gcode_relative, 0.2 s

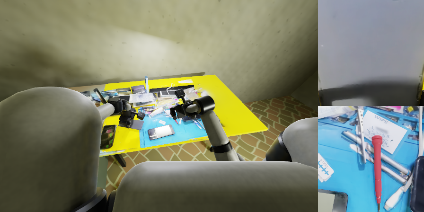R 505 -55 133, 56 24 -79, 40 -91 1, 89. L 506 251 18, -4 0 -100, -98 22 3, 74. Base. Camera 62 62 626, 70 0 -71, 0 -100 1

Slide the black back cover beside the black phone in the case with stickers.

T2 G91 G1 X3.5 Y1.8 Z-4.6 A0.2 B0.0 C0.1 S68.7
